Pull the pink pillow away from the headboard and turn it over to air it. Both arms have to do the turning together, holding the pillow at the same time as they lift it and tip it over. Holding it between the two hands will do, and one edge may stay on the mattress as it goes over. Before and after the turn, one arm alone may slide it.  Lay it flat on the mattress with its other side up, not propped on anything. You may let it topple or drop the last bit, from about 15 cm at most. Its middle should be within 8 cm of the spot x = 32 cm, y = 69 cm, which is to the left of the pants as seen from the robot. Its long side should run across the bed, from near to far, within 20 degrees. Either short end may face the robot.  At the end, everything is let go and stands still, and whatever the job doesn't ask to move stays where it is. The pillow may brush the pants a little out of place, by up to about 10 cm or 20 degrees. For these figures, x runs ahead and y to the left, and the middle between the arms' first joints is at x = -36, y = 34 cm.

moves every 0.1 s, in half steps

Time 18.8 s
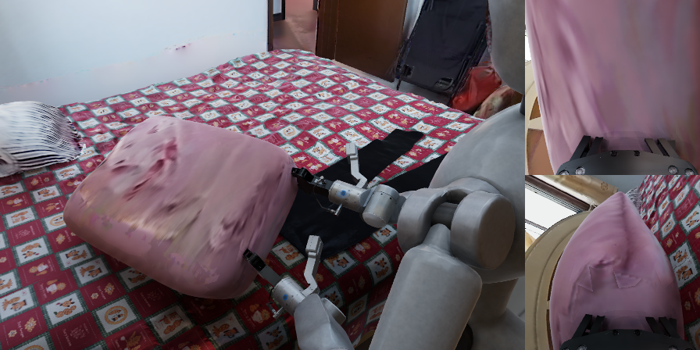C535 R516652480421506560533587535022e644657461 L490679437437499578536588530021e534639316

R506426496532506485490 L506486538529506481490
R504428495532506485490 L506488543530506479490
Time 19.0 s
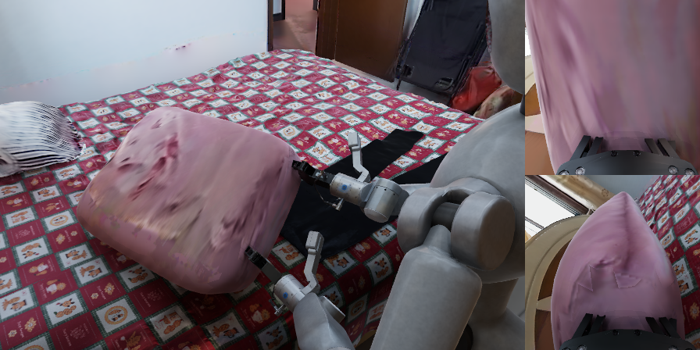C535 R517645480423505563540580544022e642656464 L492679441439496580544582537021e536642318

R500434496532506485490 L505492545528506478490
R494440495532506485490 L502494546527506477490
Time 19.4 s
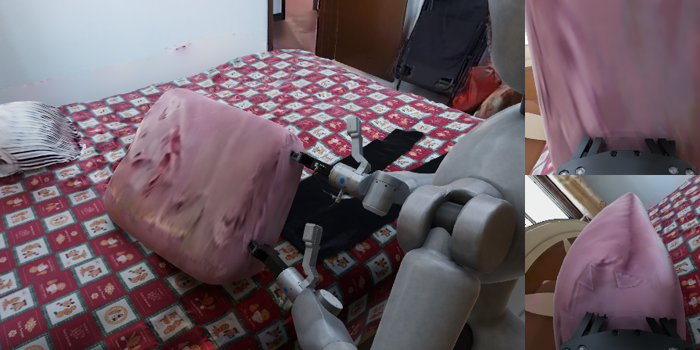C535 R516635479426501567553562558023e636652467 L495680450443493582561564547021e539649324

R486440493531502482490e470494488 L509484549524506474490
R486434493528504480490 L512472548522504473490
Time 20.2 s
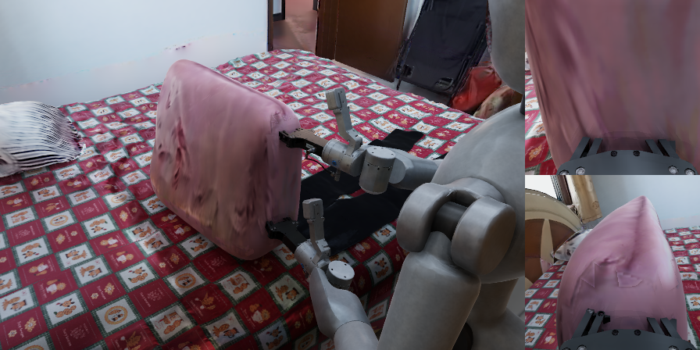C535 R511618477427500569568514572024e625647466 L507675467445495583582517555021e547658334

R490468480525496477490 L538472541520500468490e518518531
R489474477526496479490e483498485 L534476539520500468490e516516530
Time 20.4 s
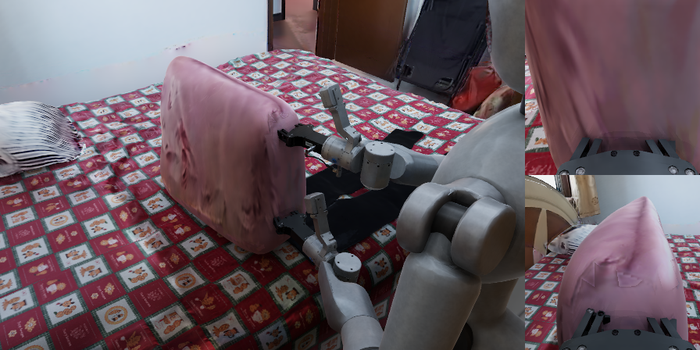C535 R510616476427501568568501573024e623645467 L512674471445497583583503555021e549660337

R486486473526496479490e485506475 L531478537519500469490
R487498476522498477490 L531486537518502469490
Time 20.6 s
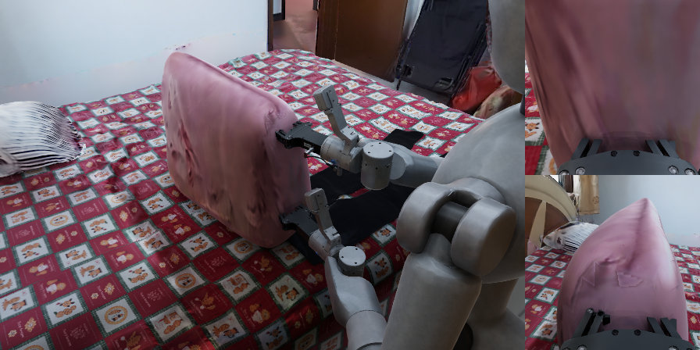C535 R509615474426500568567492573024e622646465 L515673473445499583583493555021e551661339

R484510474523498476490 L530492535519504469490
R479514470525496477490 L524492532521502470490
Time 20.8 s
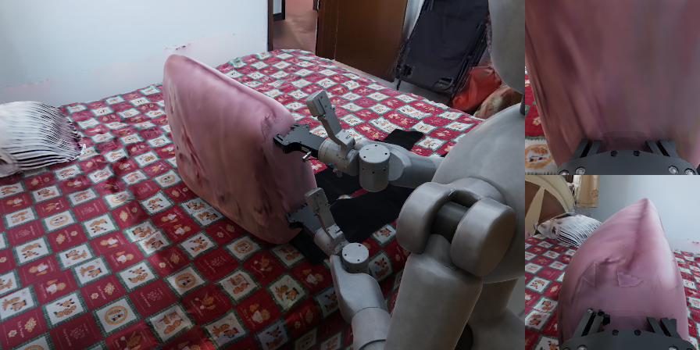C535 R508617473427502568566480572024e620645465 L520674477447501585583480552021e554662342

R476528466522496477490e485504475 L515502528520500472490
R477538469521498479490e490512466 L513508524520500477490
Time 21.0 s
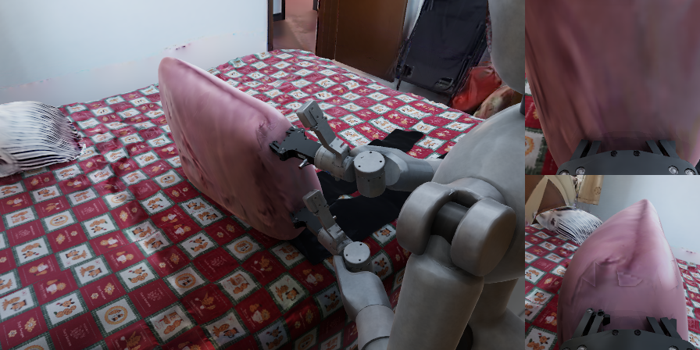C535 R505620470426502567562465570024e619645463 L523676480447500585580465549022e557664344

R482534473515500483540 L504506515517500484490
R484524479511500487540 L502498510512500488490
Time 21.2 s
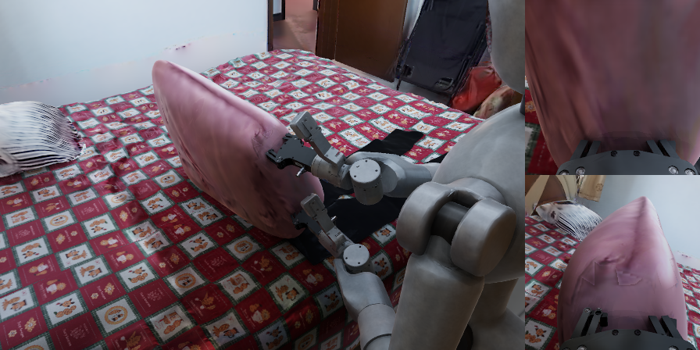C535 R503623467426503567560459569039e618645460 L523677481447499585577458548022e558664346

R500512482506500492540 L501494507508500493490
R518506482504500497521 L504492506507500495490
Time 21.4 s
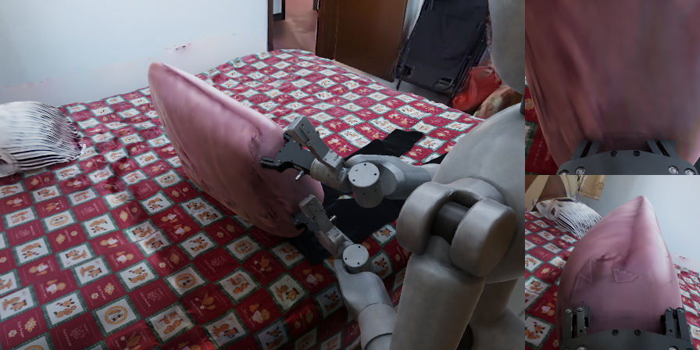C535 R504623465426503567559457568065e617646459 L523677481447499585576455547022e559664346

R536498467500500500508e522534464 L501492503508500493490
R548496457e526540455 L501490498511500492490
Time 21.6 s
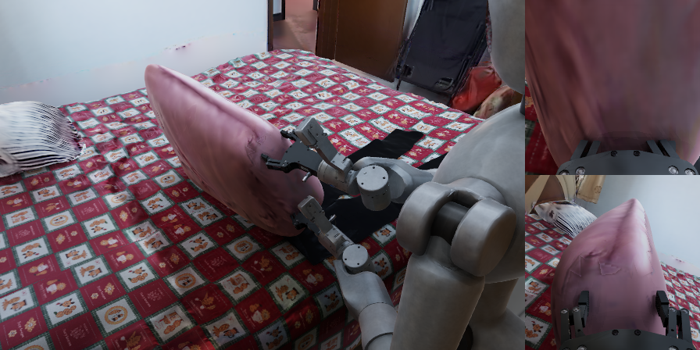C535 R507621463426501567560456567069e619648458 L523677481446498584574452546022e559664347

R535504464 L501492498507500495490
R526502488494490499500 L491492482512500488490
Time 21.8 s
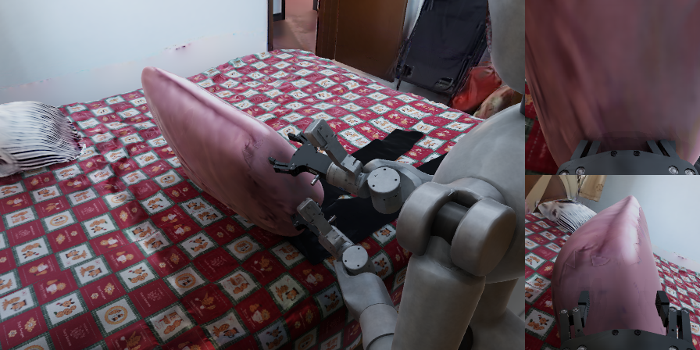C535 R511621459426502567560457568070e621650454 L522677481446498584573449545022e560664346

R528502502488482501500 L481492466519498480490
R533500514488482503500 L467496448518496477490
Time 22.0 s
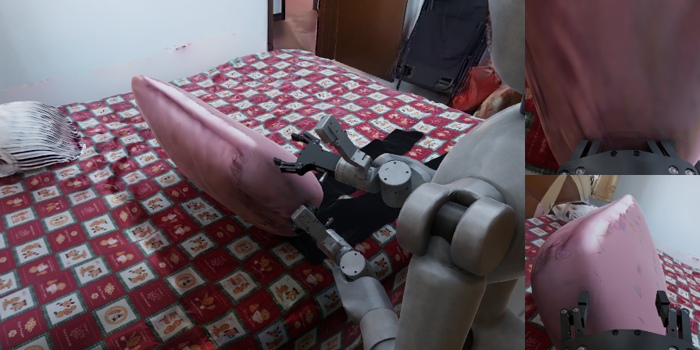C535 R513621458421505561555460574070e624651458 L521677477445497584568440542022e560664344

R531498513489484504500e552514530 L460496440516496477490
R522500511492488503500e539510517 L467492453512498486490
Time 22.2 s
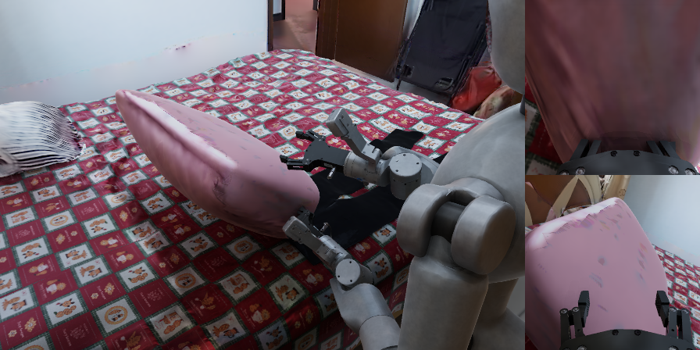C535 R516620459417505556551464578070e629652461 L517678472444498583561431539022e560663340

R522502509490488502500 L468494451510498485490
R526502511490484502500 L463496444513496478490
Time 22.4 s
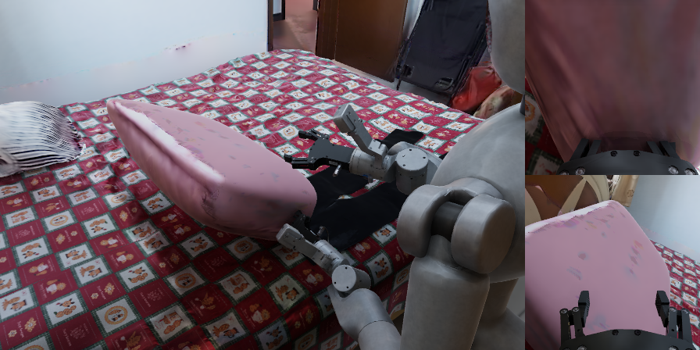C535 R519620459414507550546468583070e634653464 L513678466443499582554424536022e559661335

R523502511493488501500 L468498451510496485490
R525500512492488503500 L471502455511498483490
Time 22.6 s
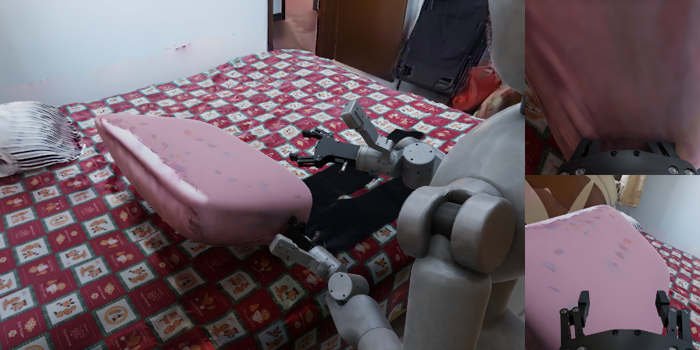C535 R521620460412507547543470585070e637653466 L511679462442500582550421535022e559660332

R529496510488482503500 L469502454514498476490
R534498517488482503500 L467504448516498472490
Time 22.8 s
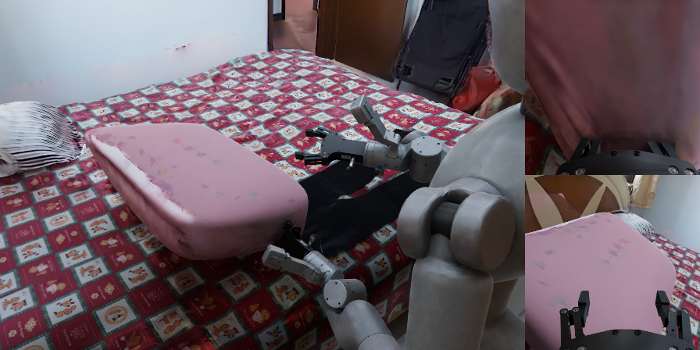C535 R524618460408508538536476590070e644652470 L507679457442501581539412529022e559657327

R534496517487482505500 L469506449514500471490
R529502514490486502500 L470510452512502470490
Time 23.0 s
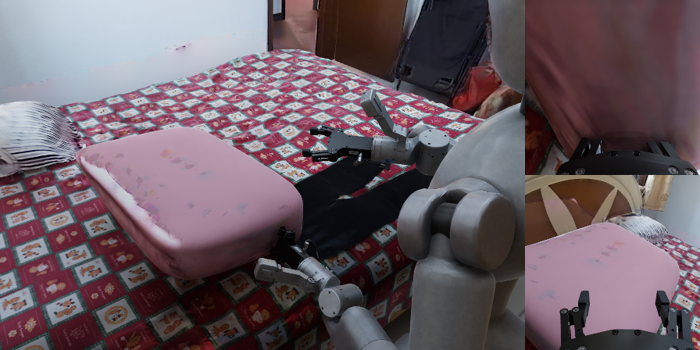C535 R526618461406508533531480593070e649651473 L505680453442503581531408525022e559656325

R522502513493490501500 L472510453512504470490
R510504507496494500500 L474512454511506472490
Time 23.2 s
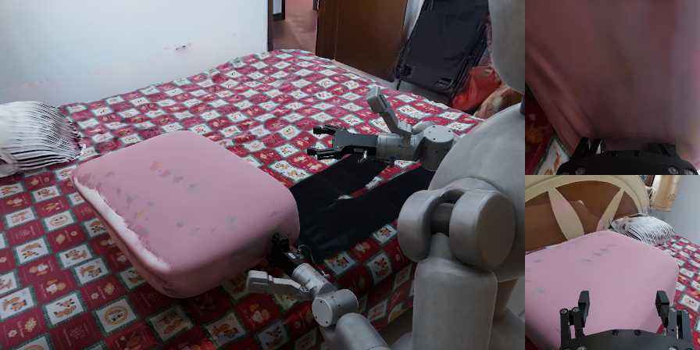C535 R529617462404508528527482595070e654650475 L501681447444506583517403518023e559653320

R504504506 L473516456511506472490
R501506503 L475522456511506472490
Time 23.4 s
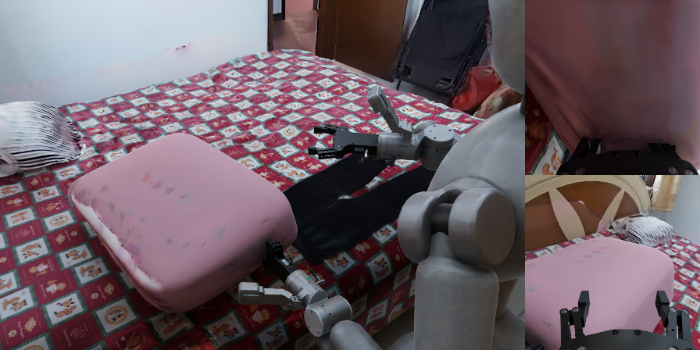C535 R529617462404508528526483595070e654650476 L499682443446507584507401512023e559651317

R501506503 L476526457510508471490
R500506504 L484522465504508478490
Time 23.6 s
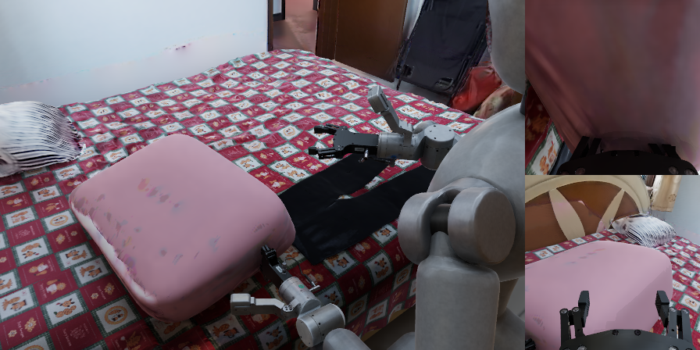C535 R529617462404508528526483595070e655650476 L497684440450508586497400508023e558649315

R499506502 L486518473503504486490
R499504502 L492514485499502493530
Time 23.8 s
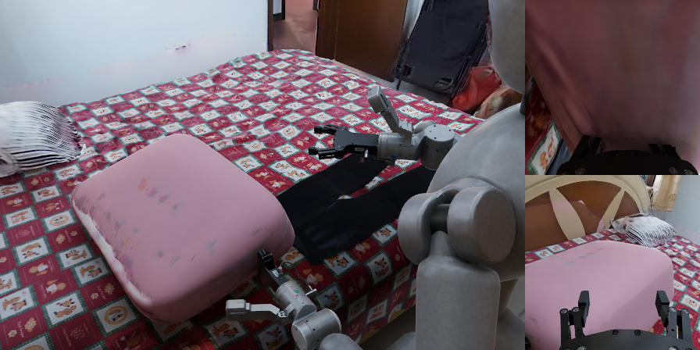C535 R529618462404508528526483595070e655650476 L496684438451509587493400506024e558647314

R499504502 L495512491497500496530
L498508495498500499525
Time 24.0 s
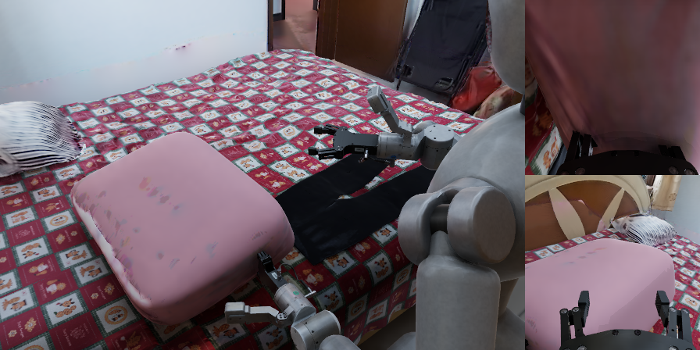C535 R529618462404508528526483595070e655650476 L495686438451510587492401507047e557647313

L499502497497500501508
hold
